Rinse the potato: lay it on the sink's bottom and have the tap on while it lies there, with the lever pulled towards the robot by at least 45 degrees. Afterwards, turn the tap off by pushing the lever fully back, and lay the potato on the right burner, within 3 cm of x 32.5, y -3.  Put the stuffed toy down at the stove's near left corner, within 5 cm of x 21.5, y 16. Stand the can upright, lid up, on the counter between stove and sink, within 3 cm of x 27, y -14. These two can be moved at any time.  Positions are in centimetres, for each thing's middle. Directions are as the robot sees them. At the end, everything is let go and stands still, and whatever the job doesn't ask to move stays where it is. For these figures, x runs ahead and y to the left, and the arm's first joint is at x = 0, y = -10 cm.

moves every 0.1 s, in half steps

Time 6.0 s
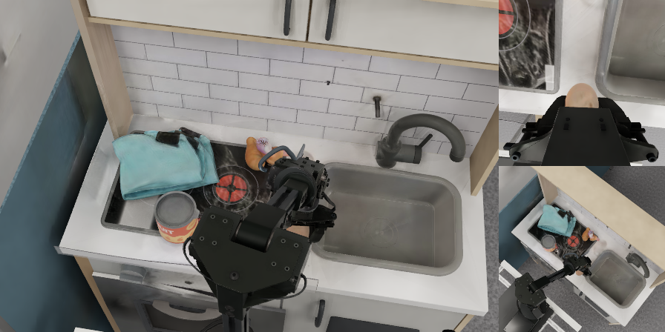C557 R519711362496600498400496504034

R504480509
R503492507
R502492504
R502492504
R502492504
R502494504
R502494504
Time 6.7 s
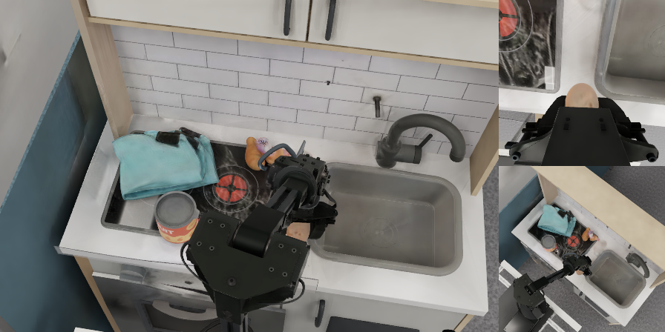C557 R519710362496600498400496504034

R502494504
R502494504
R502494504
R502496504
R502494504
R501496503
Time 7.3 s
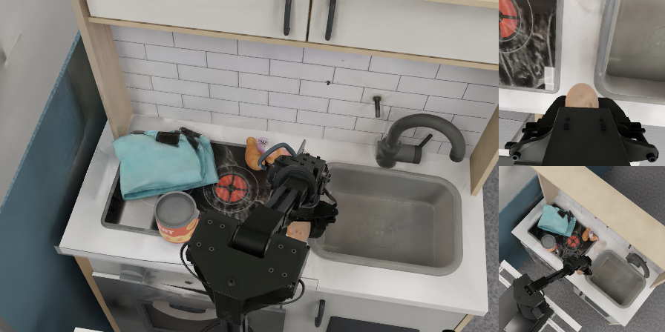C557 R519709362496600499400496504034

R501498503
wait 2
R501498503
hold
R529510513498508499490
R557524525498514499490
R584540535499522502490
R596550535496524502490
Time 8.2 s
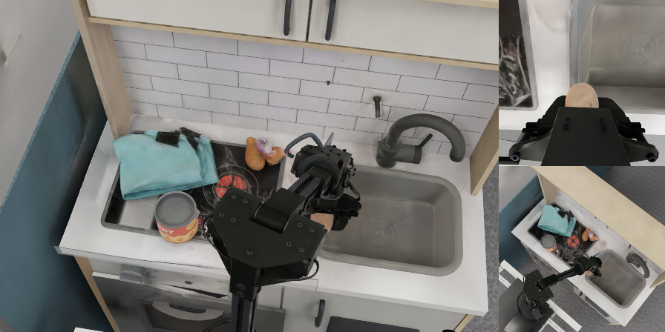C557 R531712368497600499401497513034

R602554536499526502490
R599558537499524502490
R586566531500522500490
R573578526497522501490
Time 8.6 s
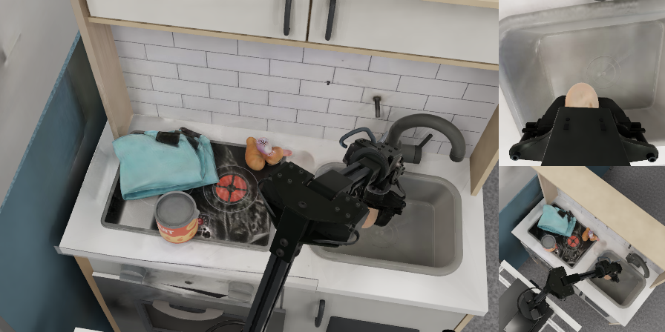C557 R549723376497600499404497528034

R539580512497514501490
R514576504499506502490
R499554497
R498536499
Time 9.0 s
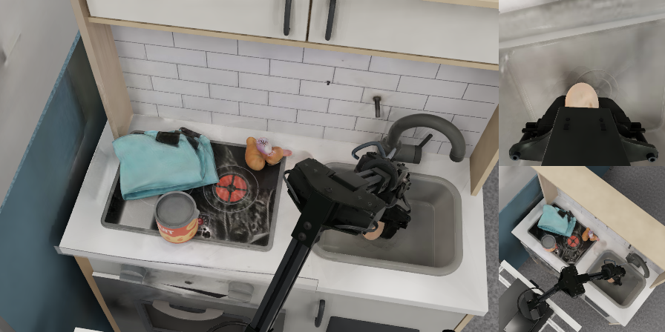C557 R552734376496600498405497532034

R502518501501502498515
R501510503501500498515
R501504503502502501514
R501504503
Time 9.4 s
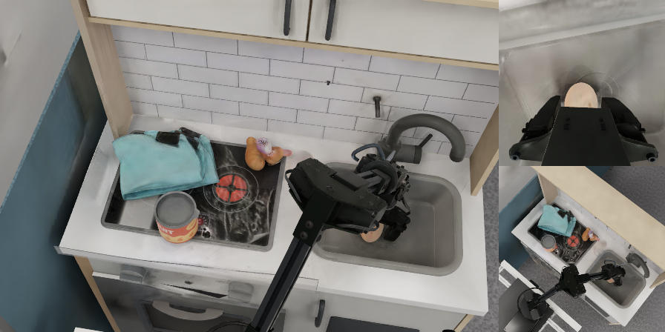C557 R553735376497600498405497532048

R500506500
R500506500
R498506499
R499504502
R497504501
R499504502
R500504500
R497506501
R498506499
R500504500
R500504500
R497506501
R500506500
R499504502
R499504502
R500506500
R497506501
R497504501
R497504501
R499504502
R500504500
R497506501
R497504501
R497506501
R499504502
R500504500
R499504502
R499504502
R499474502
R499442502
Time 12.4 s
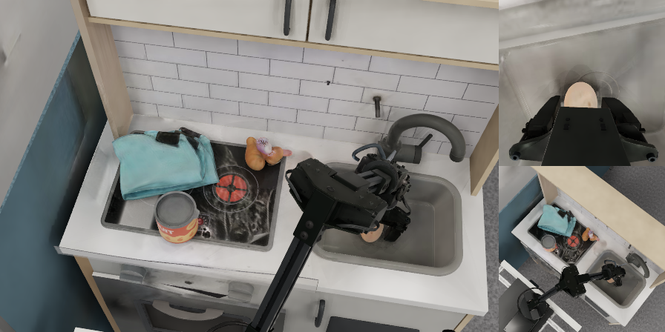C557 R552734376496600497405497532048

R501426503524500496500
R503424507552502492500
R510434503566506491475
R516444500569510490475
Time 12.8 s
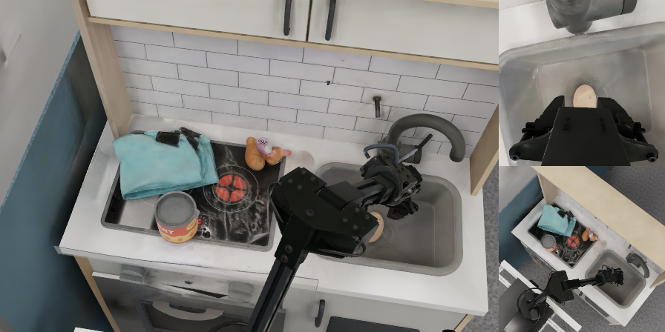C557 R553720380500594535405489530032

R533452508571510491485
R547458512571510491500
R560470517570512493500
R560480520569510495500
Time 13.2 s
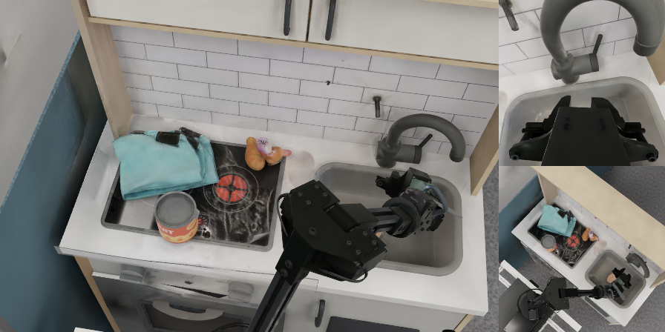C557 R563709386509562578405483525024

R552492529568508497500
R545498534568508497500
R535498547569506495500
R527504552569504495500
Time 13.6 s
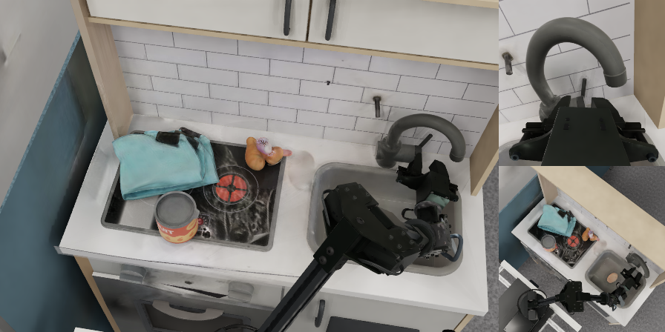C557 R572705394515515598405476519024

R514514532538502500500
R501520510508500502500
R495506504
R498498503
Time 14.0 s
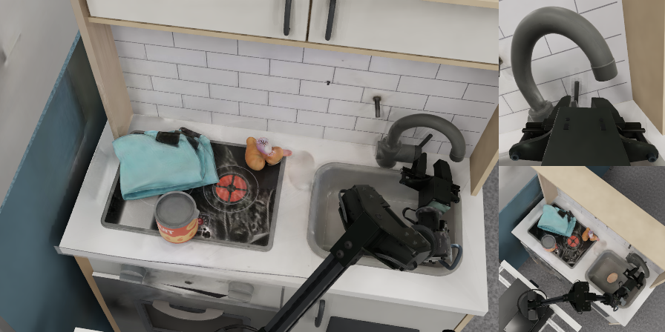C557 R574708395517507598405473518024

R496498502
R498496503
R495496504
R496496502
R496498502
R496500502
R496500502
R496498502
R498496503
R498498503
R496498502
R496496502
R496496502
R496498502
R496500502
R496500502
R496498502
R496498502
R496498502
R496500502
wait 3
R501498522
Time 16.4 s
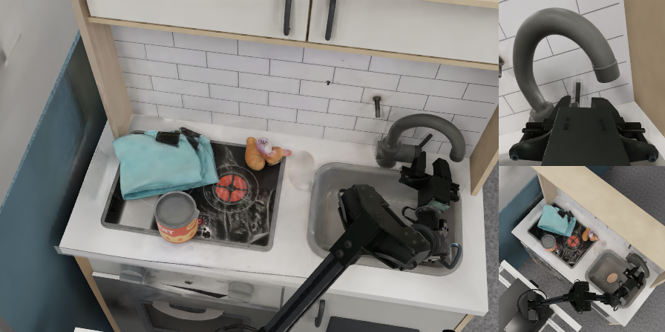C557 R574707396516505599405474517024

R507498539
R506498548
R504508544
R504508533
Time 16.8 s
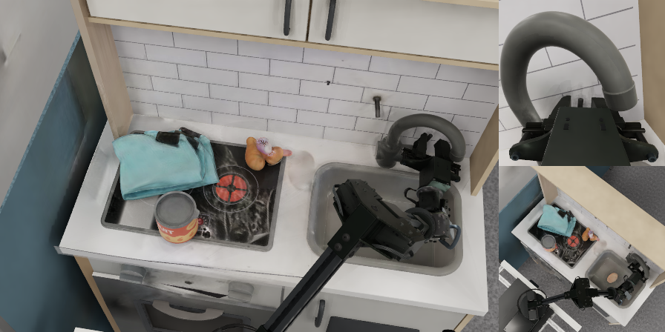C557 R575706404516504599404476516024

R503508523
R503508511498502503476
R502506504498502503476
R502506501498502503489
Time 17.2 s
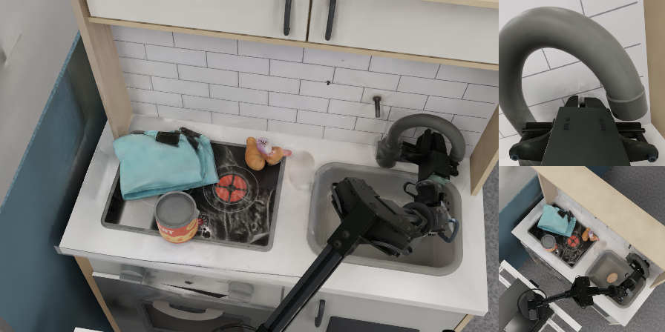C557 R575706407516503599405473516008

R503506499497502501493
R504504500498502499493
R504506500498502499493
R499502486
R497498470
R497502458
R490508452
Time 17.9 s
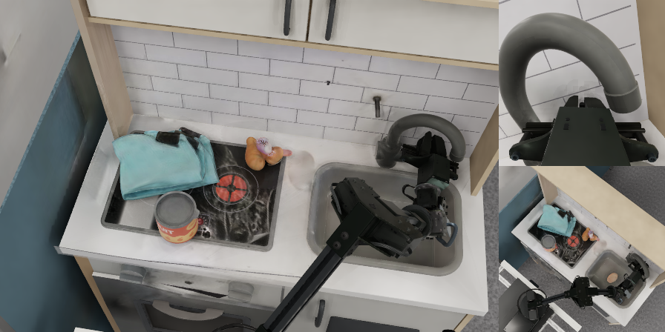C557 R574705404517502598406471517008

R490516447495498497493
R489526449493498496493
R491532450492498498493
R490538454494498499493
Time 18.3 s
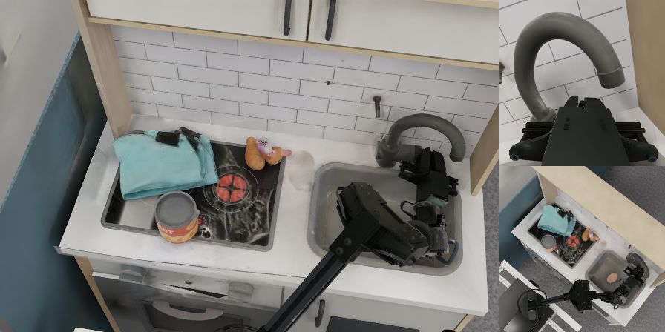C557 R573707397517502599405473517008

R493532465494498499493
R494522475
R494510480495498501514
R494502480495500501507
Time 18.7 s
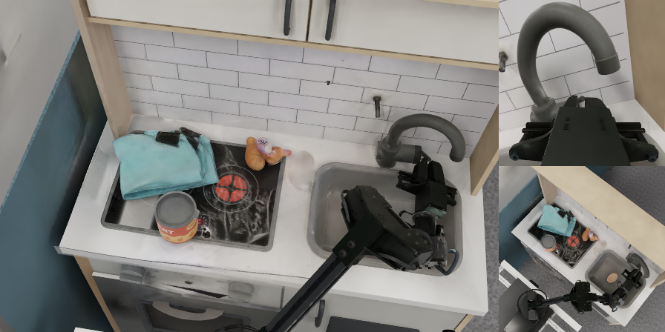C557 R573709394516504599405474517013

R496496479
R499486486
R496494491
R500500493
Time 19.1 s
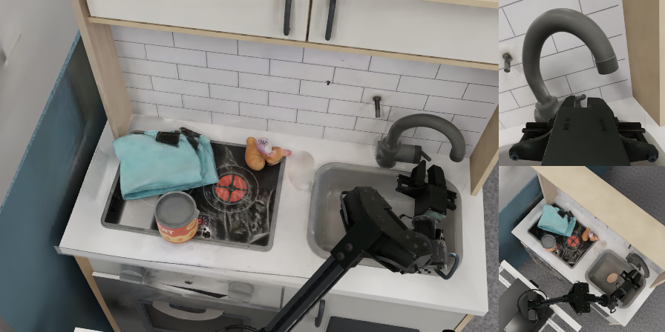C557 R572708392517504599405474517015

R500502493
R500502493
R500502493
R500502496
R500502496
R499502495
R499504495
R500502496
R500504496
R499502495
R499502495
R500504496
R498504496
R499502495
R500502496
R500504496
R499502495
R499502495
R500504496
R500504496
R500502496
R499502495
R499504495
R500504496499498502486
R500502496499498502486
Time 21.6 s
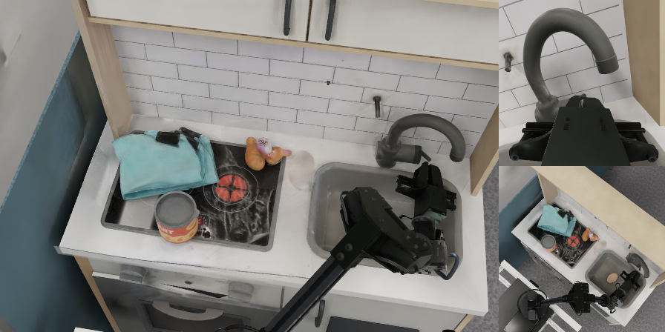C557 R572708392516504599405474517005

R500502496499500502495
R500502496
R500502496
R501502494
R505502515
R507502535
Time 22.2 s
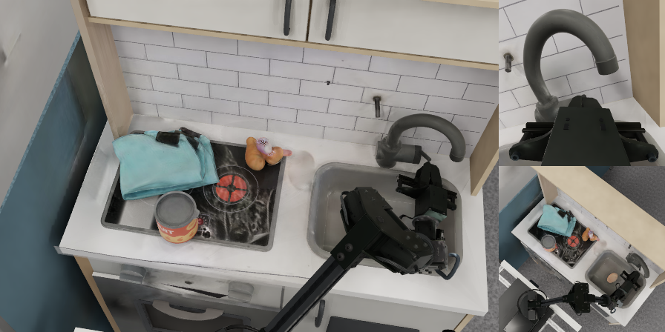C557 R573707393516504599405475517000

R507496542
R504494540
R502498539
R499500539
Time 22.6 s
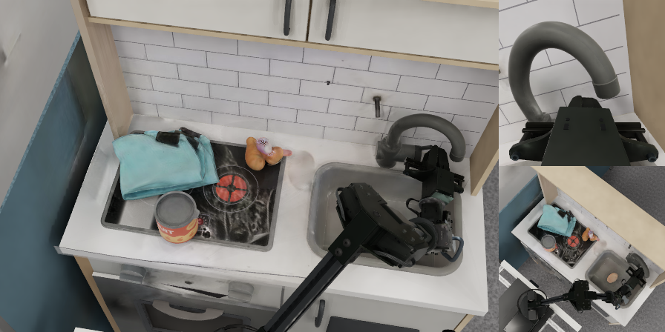C557 R576705399518503598405475518000

R497506536
R496510533
R495510523
R493512515
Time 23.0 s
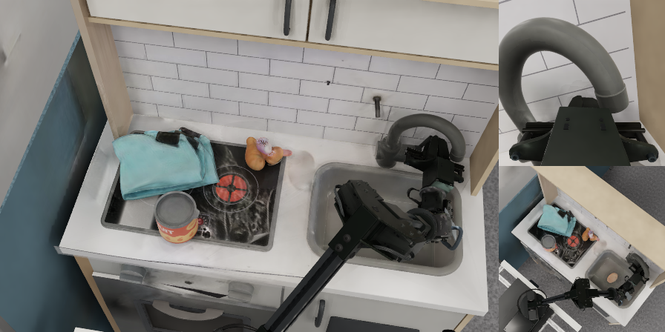C557 R576705403518503598405475518000

R492508509
R493508508
R493506508
R493508508
R493508508
R493506508
R494508506
R494506506
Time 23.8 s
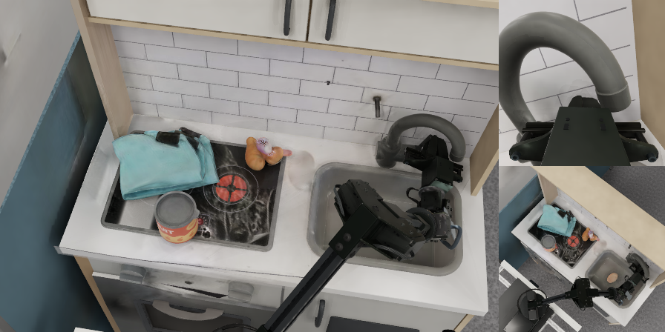C557 R576706404517504598405475518000

R495504504
R495504504
R494502506
R495502504
R495504504
R495504504
R495504504
R495502504
R495502504
R495504504
R493506503
R495502504
R495502504
R495502504
R495502504
R495502504
R496504502
R496502502
hold
R491502476
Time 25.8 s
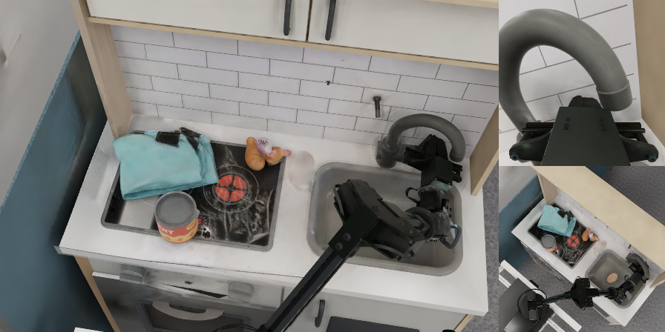C557 R576706404517504598405474518000

R487502452
R484504439476498504540
R489504433453498504540
R495500436439500505539
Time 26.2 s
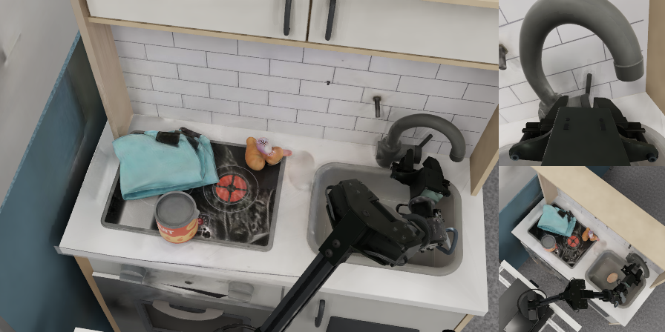C557 R569710396511527596405474518036

R492498444432498503519
R481502454431496502507
R470514461429496501500
R462528465428496503500
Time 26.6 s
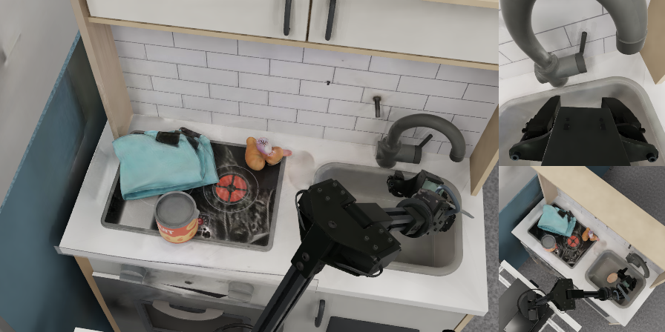C557 R565714386506573568407480529048

R449534476430492504500
R450536482430490504500
R454534484430490504500
R459530487429490506500
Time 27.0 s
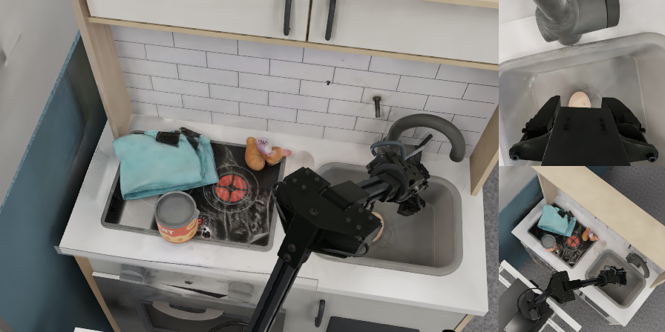C557 R555721381500597524406492532048

R462532486428490508500
R479520492458494503500
R494510499487496502500
R506502494
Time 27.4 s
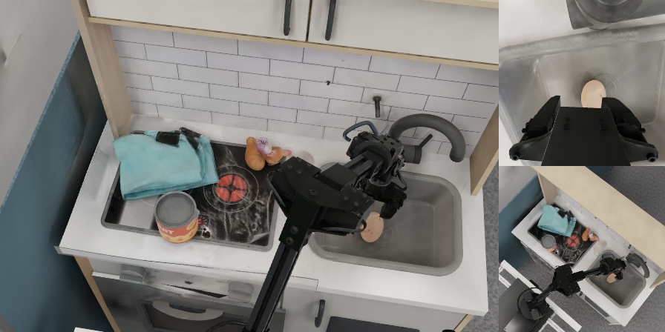C557 R549724381497600500404497528048

R510500492
R508500491
R508500491
R507500492
R507500492
R508500491
R508500491
R506502490
R508500491
R505500491
R508500491
R508500491
R508500491
R508500491
R507500492
R508500491
R508500491
R508500491
R508500491
R507500492
R507500492
R507500492
R518516478
R527532463500504500500
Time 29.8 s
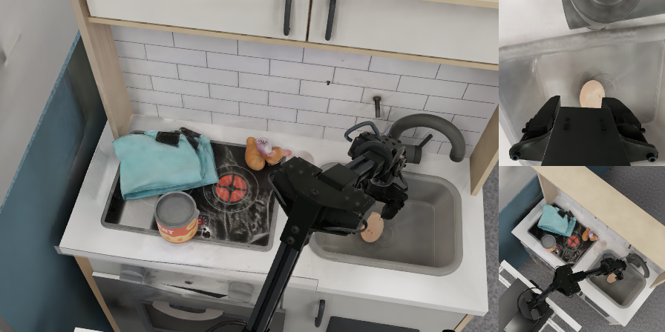C557 R551725380497600500404497528048

R525550466
R513560475
R504552486
R500542488
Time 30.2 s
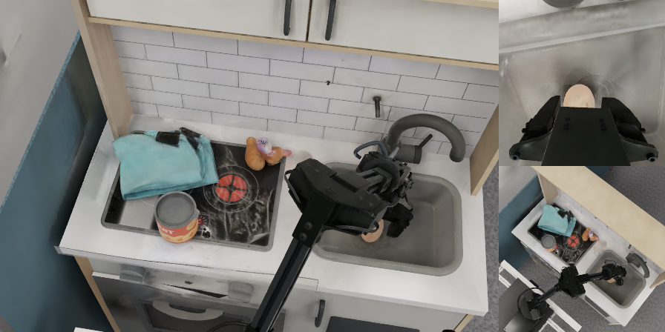C557 R554734377497600500405497531048

R502526489497500501460
R501514491497500501460
R503504495500500500465
R504502493500500500466
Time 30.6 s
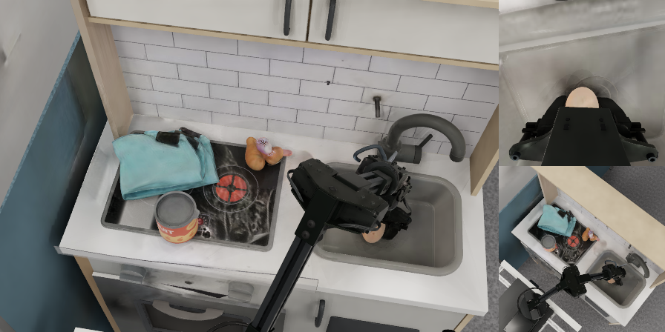C557 R553736377497600500405497531035

R502502492500500500466
R502504492500500500466
R502482492
R502458492
R501440494
R503428495
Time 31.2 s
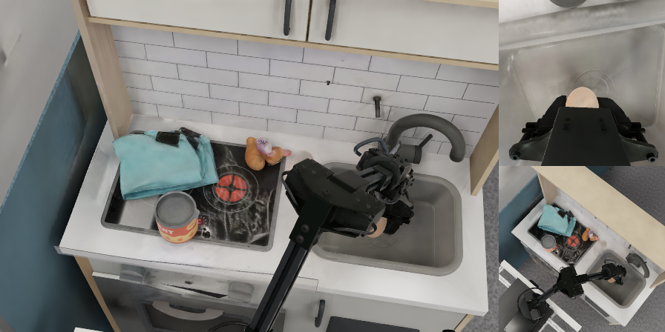C557 R553729377496600499405497530034

R503454495
R506482494
R504498493
R504500493
R502500492
R502500492
R504498493
R503498495
R504500493
R503500490
R502500492
R502500492
R504500493
R502500492
R502498492
R502500492
R503498495
R504500493
R502500492
R502500492
R502500492
R502500492
R504498493
R503498495
R503498495
R478476498497490501490
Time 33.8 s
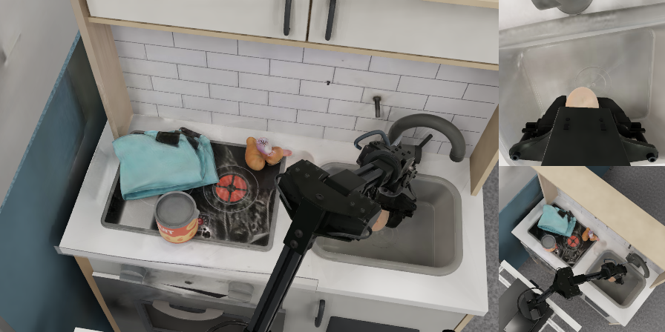C557 R553725377496600500405497530034

R455452501497480501490
R429442506500472500490
R401446513500466500490
R387464513500462500490
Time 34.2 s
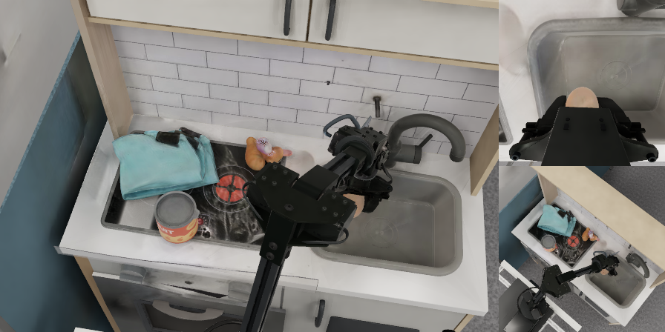C557 R539715378496600499401497513034

R383478515500462500490
R381486514500464500490
R378488515500464500490
R380488513500466500490
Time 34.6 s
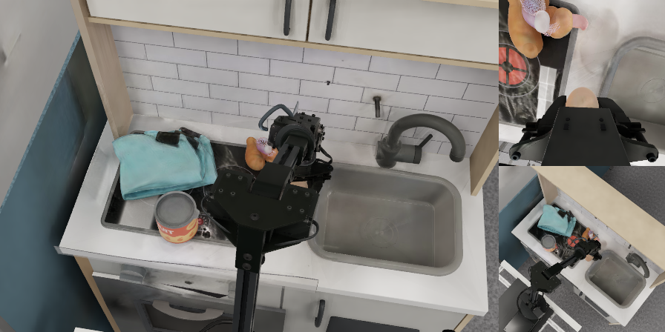C557 R516712382497600498401497488034

R380488513500466500490
R383496511498466499490
R386502510497464501490
R426528506498478499490
